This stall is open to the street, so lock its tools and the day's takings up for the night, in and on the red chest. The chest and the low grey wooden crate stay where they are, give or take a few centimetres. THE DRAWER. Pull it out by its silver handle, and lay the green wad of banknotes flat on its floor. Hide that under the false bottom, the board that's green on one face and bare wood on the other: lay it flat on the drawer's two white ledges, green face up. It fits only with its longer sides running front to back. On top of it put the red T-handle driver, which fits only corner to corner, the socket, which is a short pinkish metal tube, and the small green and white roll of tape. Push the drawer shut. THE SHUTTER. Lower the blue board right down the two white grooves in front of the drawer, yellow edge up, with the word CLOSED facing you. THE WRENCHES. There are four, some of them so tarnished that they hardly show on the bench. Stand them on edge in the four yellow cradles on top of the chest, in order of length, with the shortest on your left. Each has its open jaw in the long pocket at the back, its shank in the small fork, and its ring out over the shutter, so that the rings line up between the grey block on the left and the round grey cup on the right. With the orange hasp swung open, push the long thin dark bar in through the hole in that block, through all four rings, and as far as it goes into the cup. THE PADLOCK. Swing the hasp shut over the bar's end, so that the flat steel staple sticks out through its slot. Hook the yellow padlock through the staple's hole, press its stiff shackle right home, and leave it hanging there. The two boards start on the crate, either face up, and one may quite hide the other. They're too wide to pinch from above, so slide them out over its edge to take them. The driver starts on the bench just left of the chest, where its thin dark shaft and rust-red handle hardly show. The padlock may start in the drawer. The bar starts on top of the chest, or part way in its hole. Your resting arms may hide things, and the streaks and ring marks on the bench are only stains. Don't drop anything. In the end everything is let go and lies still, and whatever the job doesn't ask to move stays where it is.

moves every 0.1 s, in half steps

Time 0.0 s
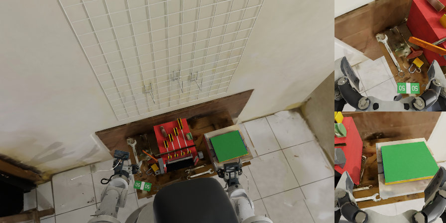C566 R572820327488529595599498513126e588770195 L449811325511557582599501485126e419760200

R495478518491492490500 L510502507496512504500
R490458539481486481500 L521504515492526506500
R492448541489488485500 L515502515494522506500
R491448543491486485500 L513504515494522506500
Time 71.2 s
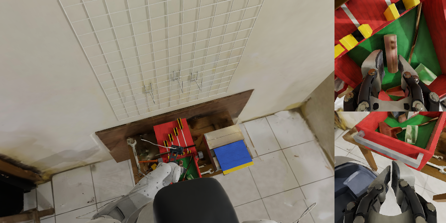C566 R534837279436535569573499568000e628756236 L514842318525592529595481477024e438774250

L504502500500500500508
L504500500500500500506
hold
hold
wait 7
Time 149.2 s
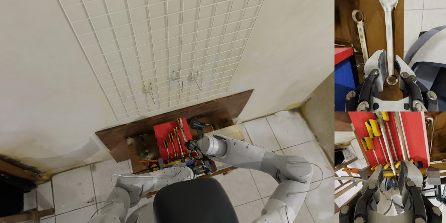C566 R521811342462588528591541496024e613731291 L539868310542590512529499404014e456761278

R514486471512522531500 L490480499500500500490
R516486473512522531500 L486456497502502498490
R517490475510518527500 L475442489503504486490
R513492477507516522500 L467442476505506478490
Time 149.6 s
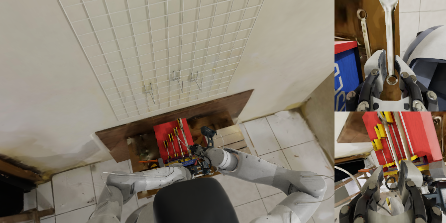C566 R525807337449574544578562487024e625736277 L535859308547587512527499404014e444760280

R511492481507514520500 L454452473505504480490
R511492481507514520500 L458450470503502480490e405494478
R513494483507516520500 L458446470501500480490e408492471
R511492481507514520500 L456446473501498480490
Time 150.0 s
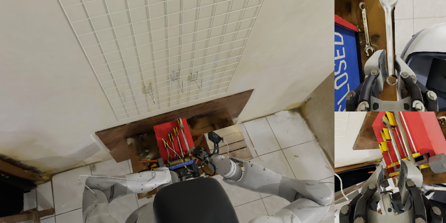C566 R527805335444563554566573483024e629737269 L526850303559580513526497403014e425758276

R507498488503508512500 L458444474499492480490
R504504492 L457444477497486482490
L459446478495484484490
L461444484491478486490
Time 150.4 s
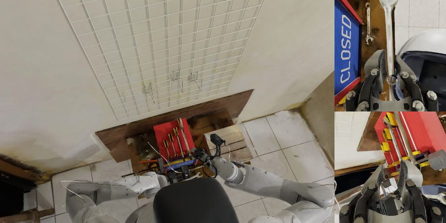C566 R528805334444561556564575482024e630737267 L518839298566573518535491407014e410754270

L461440490489472487490
L470446500487468489490
L476454503484468493490
L485458511484468495490
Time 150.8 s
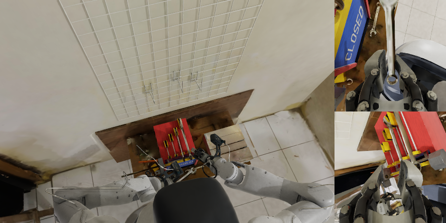C566 R528805333444561556563575482024e630737267 L512829298566571525554478419014e402751263

L487462519484468495490e486502475
L494466526480470495490e497508480
L498468534480470495490
L507466552479472491490
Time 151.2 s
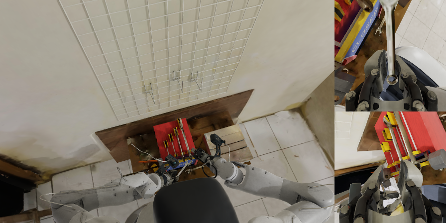C566 R528805333444561556563575482024e630737267 L511823304563573528569465437014e401752261

L516464559477476487490
L514468569485486483490
L514472567493496482490
L509482556495498486490
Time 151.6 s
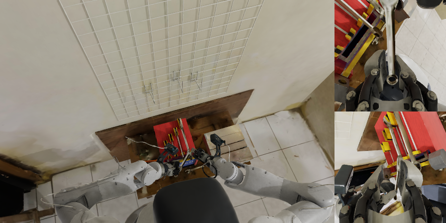C566 R528805333444561556563575482024e630737267 L514817315569568525569450447014e404753263

L509484544495500488490
L508488534497504488490
L506490530501506490490
L506492526502504492490
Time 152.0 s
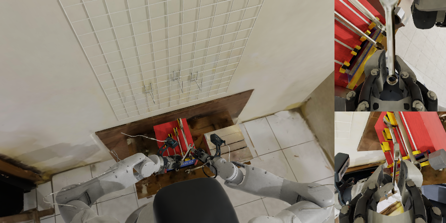C566 R528805333444561556563575482024e630737267 L516815321575563522563444446014e406753266

L505494520500504492490
L505494518502504494490
L501494518502502496490
L503492516502504494490
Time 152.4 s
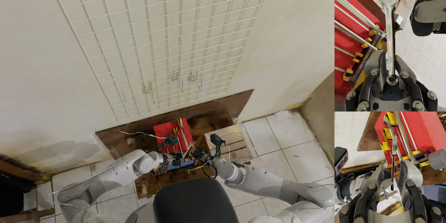C566 R528805333444561556563575482024e630737267 L517814324578559520558441444014e407753267

L505494516502504492490
L503496512
L500498506
L500496504
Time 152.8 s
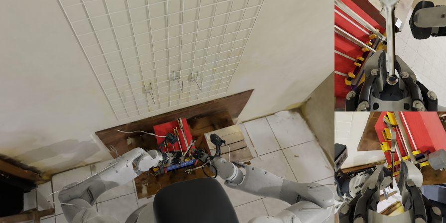C566 R528805333444561556563575482024e630737267 L517813325580557519556440443014e408753268

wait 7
R492510508
R487520515498502500500
R489518511
R491514511
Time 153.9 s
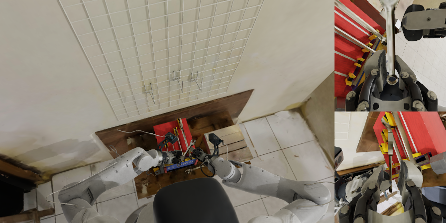C566 R526808335444561556563575481024e628739269 L517813326580557519556440443014e408753268

R489512511
R489512511
R492508508
R494508508
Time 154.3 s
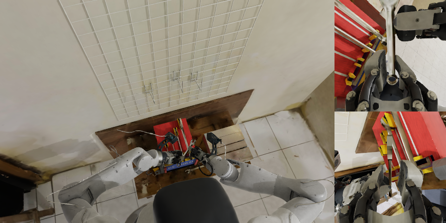C566 R524810337444561556563575481024e627740271 L517813326580557519556440443014e408753268

R492508508
R490510509
R492508508
R494504506498500500476
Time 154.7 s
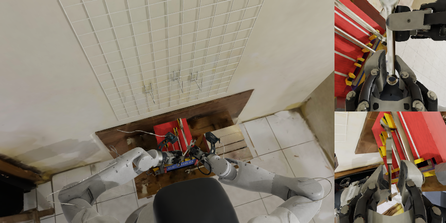C566 R523811338444561556563575481019e625742273 L517813326580557519556440443014e408753268

R498500504498500500476
R498500502500500500487
R500502502500500500495
R500500502500500500495
R500500502500500500495
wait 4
L500500498500500500514
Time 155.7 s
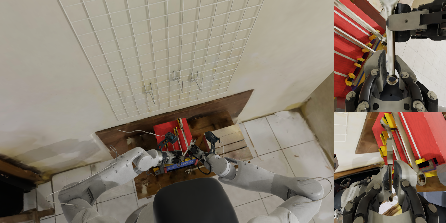C566 R523811338444561555563575481006e625742273 L517813326580557519556440443014e408753268

L500500498500500500513
L500500498500500500510
hold
hold
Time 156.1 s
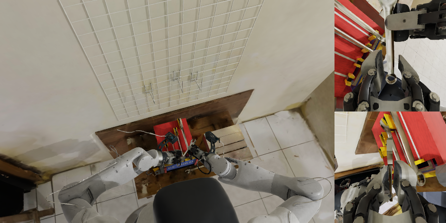C566 R523811339444561556563575480006e625742273 L518813325580557519556440443025e407753268

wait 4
R492504500495492490495 L476484495
R484508503493484480495 L453468489
R486500509495488484495 L457472493
R491500511495490486495 L459474482
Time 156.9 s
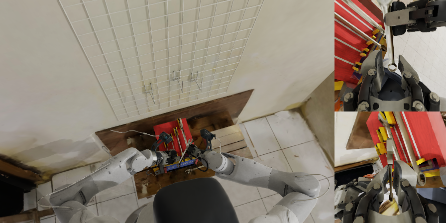C566 R520813339446570548572567483006e622741278 L510808324580557520556440443025e401749264

R490506507493486482495 L448472473
R486504509495486482495 L440474473
R489504511495488484495 L444472473
R488506509493488482495 L442470471
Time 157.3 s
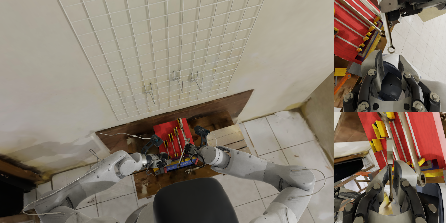C566 R518814339451578538581557487006e617739284 L499803318580557519556440443025e392742258

R489506511493486482495 L438470472
R492500508497492490495 L463484482e478478471
R497502510497492488495 L465484482e480478471
R492508506495488484495 L452476473
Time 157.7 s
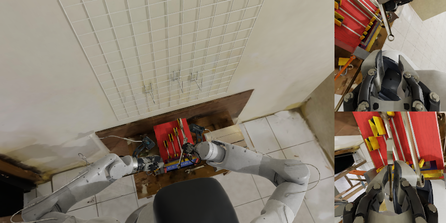C566 R516815340455584532586550490006e613737289 L491799315580556519556440443025e387736252

R487504511495488484495 L440474473
R494504508497492488495 L463482482
R492506508495488484495 L488492493
R486510509491482477495
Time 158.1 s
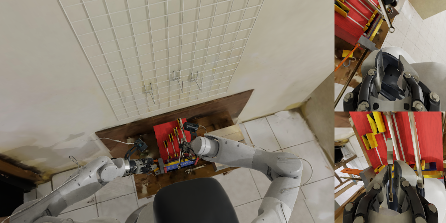C566 R513816340463590522592538498006e605732296 L483796311580557519556440443025e382728248

R481506515490480475495e425448553
R483506517492480472495e419444549
R487506519492480470495
R487508517490480473495
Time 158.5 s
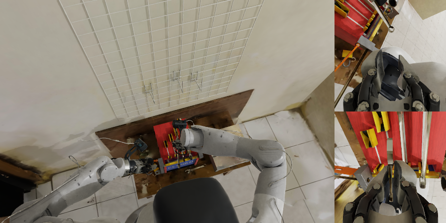C566 R509817341477597511597523508006e590724304 L483795311580557519556440443025e382728248

R495504516497488484495
R495504516497490486495
R495508510493488482495e435472512
R487504511495488482495e426472510
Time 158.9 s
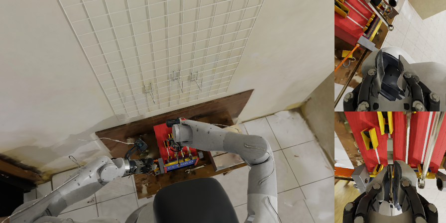C566 R506819342489599503598510518006e576719307 L483795311580557519556440443025e382728248

R495504514497488482495
R495504512495488484495
R493506512495488484495
R495504512497492488495
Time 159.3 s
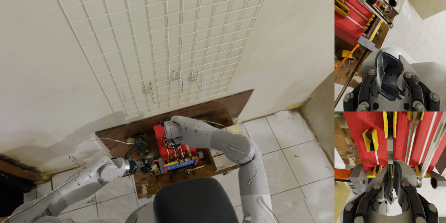C566 R504819343500600499596500527006e564717308 L483795311580557519556440443025e382728248

R498502508502496494495
R502504504
R502502502
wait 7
R499510512
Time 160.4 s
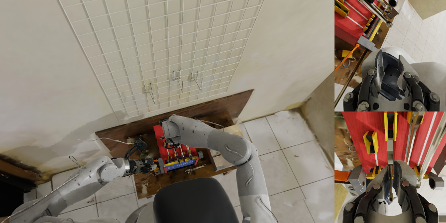C566 R504820345502600500596498528006e561717307 L483795311580557519556440443025e382728248

R495516520498502500495
R497514514
R499514510
R498514506
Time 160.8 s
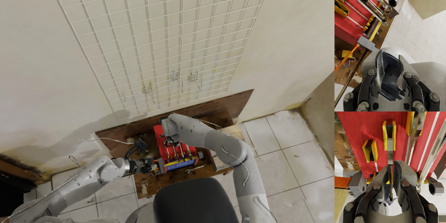C566 R503822347502600499596499527006e558720307 L483795311580557519556440443025e382728248

R498516506
R498514502
R500516500
R498516500
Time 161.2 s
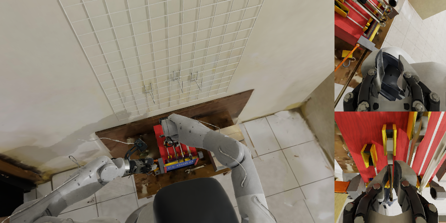C566 R503826348502600499596499527006e557722306 L483795311580557519556440443025e382728248

R500512500
R500506500500500500514
R500502502500500500509
R500502502500500500506
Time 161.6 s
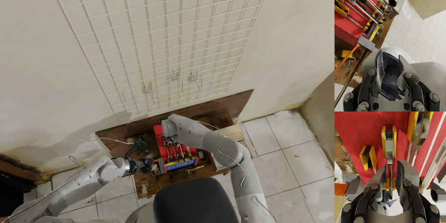C566 R503827348502600499596498527014e556723306 L483795311580557519556440443025e382728248

hold
hold
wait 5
R502470498500498502515 L511498511496486496500
R506440496498496504515 L521496523494470492500
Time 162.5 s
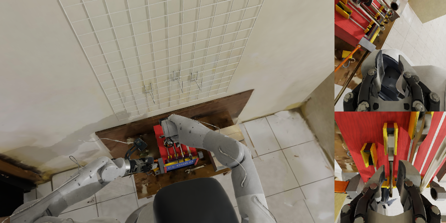C566 R503824347501600498596499528023e558721307 L484795313579556525559438449025e383729248

R506446502500498504510 L519496515496480494500
R530468496500492508500 L517498509496482494500
R553480481497484514500 L517498521494474494500
R559480484497484512500 L521496515494478494500
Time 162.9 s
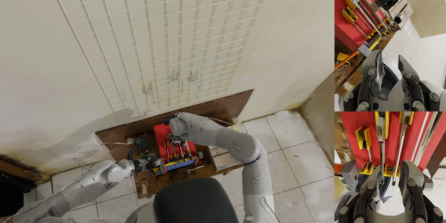C566 R510817345495600497593506536028e571714308 L488795317576554535564434461025e384732247

R555476483501484510500 L519494513496480494500
R557472477503482510500e589476489 L517496515496478494500
R567468476503482510500e597476482 L521496515496478492500
R539476482500490508500 L515496509498486494500
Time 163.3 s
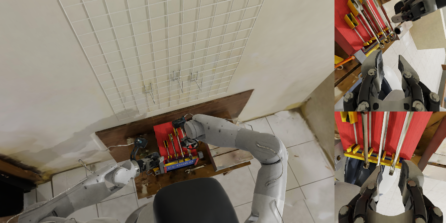C566 R521813342489599497588511546028e585710306 L491794321573552545566430472025e385735247

R537476482504488506500 L513498509498484496500
R549470477508482508500 L513498517496478494500
R565466474508482508500 L523496515496478492500
R541476484504488504500 L515498509498486496500
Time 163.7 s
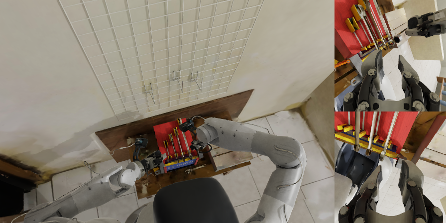C566 R531808337485599500581513557028e599704301 L494793324568550554567427484025e388741247

R539480482506486504500 L515496509496484494500
R551476475512478503500 L515496519494476494500
R559474474512480503500 L521494517496478492500
R556480471512474503500e569490450 L525494521495474490500e539554490
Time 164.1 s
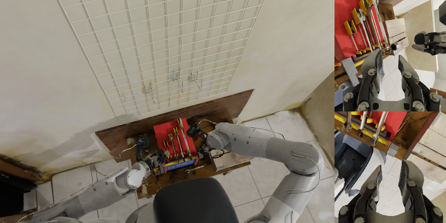C566 R541804333483598505571509570028e610700294 L497792328561549562565424497025e393747247

R560484468514468505500e573496442 L526496525493466490500e553568487
R537492474508482504500 L519496515496478492500
R529502480508480502500 L519496515494478494500
R535510478514468501500 L518498527494468492500
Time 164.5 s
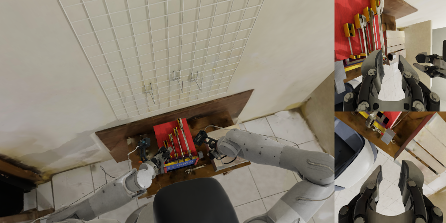C566 R550803329480597510556503583028e619699286 L501791333549549572560421513025e402758245

R539524474514466501500 L532494526493464488500
R528534472512466501500 L528500526491462490500
R519548477512466499500 L519498515494478492500
R515558479510466497500e508530498 L508500504498494496500
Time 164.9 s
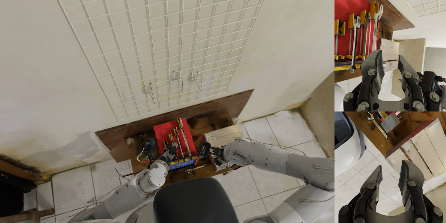C566 R555811325477596515532493594028e623702282 L506790337538549578551418527025e416768244

R505568480508466498500e499538510 L494504502
R499574486506468498500 L498504500
R497552488504478498500
R495554490504480498500
